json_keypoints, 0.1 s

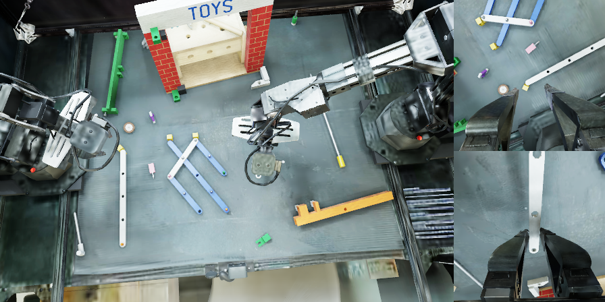R -17 -89 59, 0 -1 -100, 19 98 -1, 13. L -32 271 172, -3 -35 -93, -89 44 -14, 31. Camera -290 14 818, 32 -2 -95, -8 -100 -1
{"right": {"points": [-16.8, -88.2, 179.4, -19.8, -105.9, 59.6, -13.6, -73.1, 59.3]}, "left": {"points": [-27.8, 313.6, 284.5, -54.3, 282.3, 168.8, -9.1, 259.9, 175.8]}}

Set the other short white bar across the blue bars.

{"right": {"points": [-41.5, -52.5, 187.6, -46.0, -65.3, 67.5, -37.6, -39.2, 67.6]}, "left": {"points": [-35.4, 311.3, 268.9, -61.0, 289.0, 150.9, -18.2, 260.2, 158.6]}}
